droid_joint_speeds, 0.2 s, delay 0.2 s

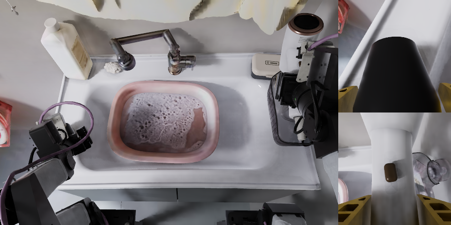R joints -1 58 59 -42 11 0, 301 -268 258, 73 -20 -65, -16 -98 12, 45. L joints 27 76 14 11 0 0, 246 354 7, 56 28 -78, 45 -90 -1, 85. Camera -2 2 760, 41 4 -91, 1 -100 -4

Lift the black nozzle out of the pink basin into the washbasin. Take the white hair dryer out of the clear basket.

[0.00, 0.00, 0.00, 0.00, 0.00, 0.00, 1.00, -0.01, 0.01, 0.01, 0.00, -0.01, 0.00, 0.09]
